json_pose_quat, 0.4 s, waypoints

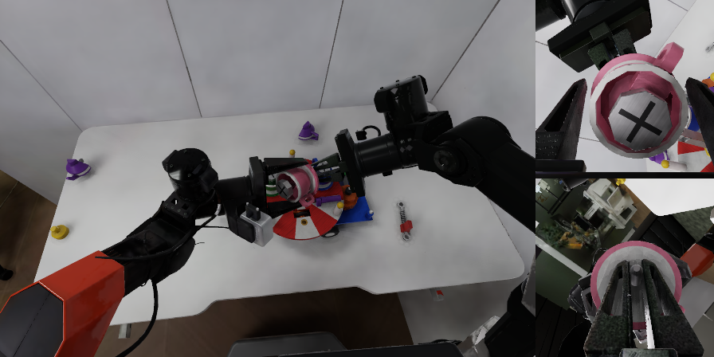R 319 -35 274, 9 87 -49, -71 -29 -64, 7. L 298 -8 282, 12 -99 -5, -43 -1 -90, 74. Camera 73 61 688, 51 -5 -86, -9 -100 0
{"right": {"position": [0.319, -0.035, 0.274], "rotation": [0.478, -0.787, 0.356, 0.162], "gripper": 0.007}, "left": {"position": [0.298, -0.008, 0.282], "rotation": [0.111, 0.200, -0.695, 0.682], "gripper": 0.074}}

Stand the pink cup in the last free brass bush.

{"right": {"position": [0.319, -0.035, 0.273], "rotation": [0.477, -0.786, 0.357, 0.164], "gripper": 0.000}, "left": {"position": [0.297, -0.008, 0.280], "rotation": [0.112, 0.199, -0.696, 0.681], "gripper": 0.042}}
